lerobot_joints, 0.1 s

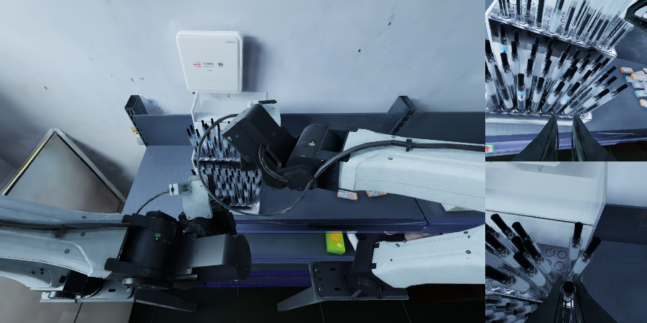R joints 61 74 56 -32 42 37, 257 -78 212, 82 10 -57, 13 -99 2, 8. L joints -91 85 49 -28 -58 -85, 136 7 150, 84 -25 -48, -7 -93 36, 16. Camera -78 -39 576, 61 0 -79, -1 -100 0
{"right_j1.pos": 60.9, "right_j2.pos": 74.1, "right_j3.pos": 55.7, "right_j4.pos": -31.5, "right_j5.pos": 41.9, "right_j6.pos": 36.8, "right_grip.pos": 9, "left_j1.pos": -91.1, "left_j2.pos": 85.0, "left_j3.pos": 48.7, "left_j4.pos": -28.1, "left_j5.pos": -57.8, "left_j6.pos": -84.5, "left_grip.pos": 16}

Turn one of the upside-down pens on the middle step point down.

{"right_j1.pos": 60.9, "right_j2.pos": 73.9, "right_j3.pos": 55.7, "right_j4.pos": -30.7, "right_j5.pos": 42.0, "right_j6.pos": 36.7, "right_grip.pos": 0, "left_j1.pos": -91.1, "left_j2.pos": 85.0, "left_j3.pos": 48.7, "left_j4.pos": -28.1, "left_j5.pos": -57.8, "left_j6.pos": -84.5, "left_grip.pos": 16}
